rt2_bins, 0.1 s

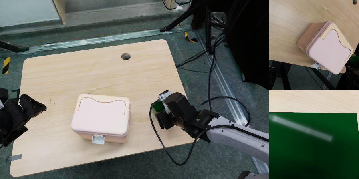R 336 -118 78, 55 20 -81, 35 -94 0, 70. L 315 314 288, 37 -35 -86, 38 -79 48, 94. Camera 72 57 810, 47 -9 -88, -19 -98 0

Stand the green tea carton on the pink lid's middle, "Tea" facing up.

0 130 131 134 130 127 128 81 129 128 127 125 130 130 0
